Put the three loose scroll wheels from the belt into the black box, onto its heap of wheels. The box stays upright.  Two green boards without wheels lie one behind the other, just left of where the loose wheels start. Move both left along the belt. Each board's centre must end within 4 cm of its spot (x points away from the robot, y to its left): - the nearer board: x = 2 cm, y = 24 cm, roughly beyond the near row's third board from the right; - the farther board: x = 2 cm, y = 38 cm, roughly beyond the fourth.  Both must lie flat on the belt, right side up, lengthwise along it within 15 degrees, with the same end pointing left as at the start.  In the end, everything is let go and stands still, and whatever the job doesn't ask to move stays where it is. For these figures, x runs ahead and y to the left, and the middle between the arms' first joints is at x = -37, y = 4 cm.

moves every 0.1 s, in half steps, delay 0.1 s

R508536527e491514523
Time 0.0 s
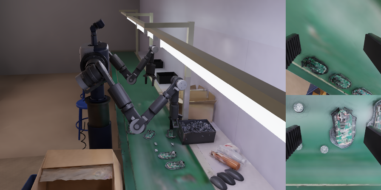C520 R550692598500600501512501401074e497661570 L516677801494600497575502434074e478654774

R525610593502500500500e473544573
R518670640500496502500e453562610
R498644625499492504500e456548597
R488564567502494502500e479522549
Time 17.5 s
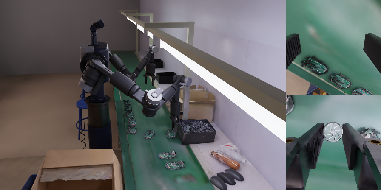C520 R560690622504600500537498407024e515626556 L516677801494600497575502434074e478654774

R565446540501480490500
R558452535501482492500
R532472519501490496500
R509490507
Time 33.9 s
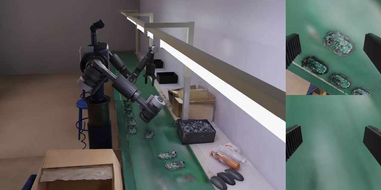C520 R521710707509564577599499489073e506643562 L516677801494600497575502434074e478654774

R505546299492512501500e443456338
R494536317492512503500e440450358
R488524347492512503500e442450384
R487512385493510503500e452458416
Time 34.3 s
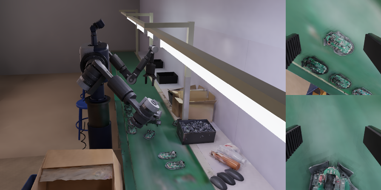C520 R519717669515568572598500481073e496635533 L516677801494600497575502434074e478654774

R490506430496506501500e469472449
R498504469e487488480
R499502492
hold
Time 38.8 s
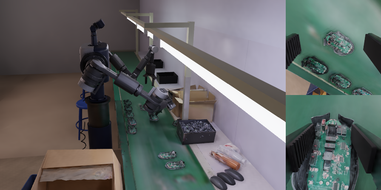C520 R521716730477569569594497535046e513640596 L516677801494600497575502434074e478654774

R436506620501492506500e463512626
R437502598501492506500e465506604
R447502571499494504500e470502579
R465500543e481500548
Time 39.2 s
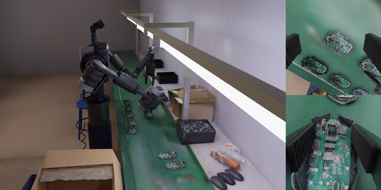C520 R510718750471568567592500540046e507643616 L516677801494600497575502434074e478654774

R485498518e491498521
R497500504
hold
hold
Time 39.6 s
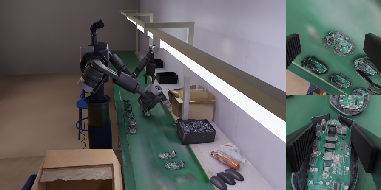C520 R508718752470568567591500540046e505643621 L516677801494600497575502434074e478654774

hold
R500508500e495502505
R500524500e488508510
R500528500e486510512
R498514500e493506509
hold
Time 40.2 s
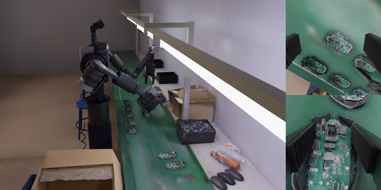C520 R508721752470568567592501540046e504644621 L516677801494600497575502434074e478654774

hold
hold
hold
R500500500500498502529
R500500500500498502529
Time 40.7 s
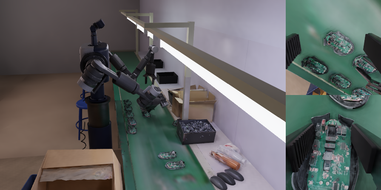C520 R508722752470568567591501541051e505644621 L516677801494600497575502434074e478654774

R501472496500500500523
R502446488500500500507
R510436459
R516434436
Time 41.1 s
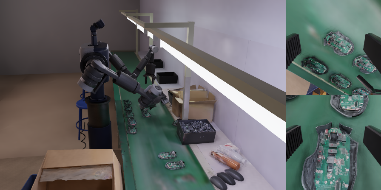C520 R508711748469567567592502540073e509641613 L516677801494600497575502434074e478654774

R522436422
R522438420
R520448430
R519454438
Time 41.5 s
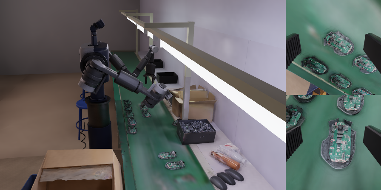C520 R510700735470568567591501540073e515636601 L516677801494600497575502434074e478654774

R513474466
R510492489
hold
hold
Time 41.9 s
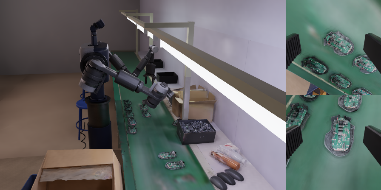C520 R511696730470568567591501540073e517634594 L516677801494600497575502434074e478654774

hold
hold
hold
hold
hold
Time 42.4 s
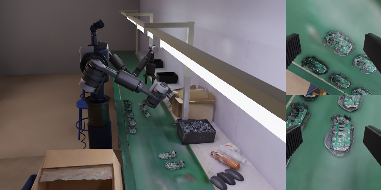C520 R511697730470568567591501541073e517634595 L516677801494600497575502434074e478654774

hold
hold
hold
hold
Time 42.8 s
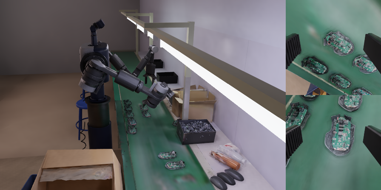C520 R511697730470568567591501541073e517634595 L516677801494600497575502434074e478654774

hold
hold
hold
hold
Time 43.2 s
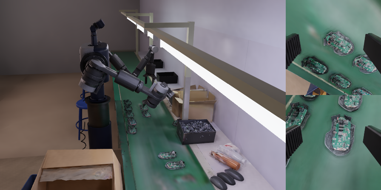C520 R511697730470568567591501541073e517634595 L516677801494600497575502434074e478654774

done
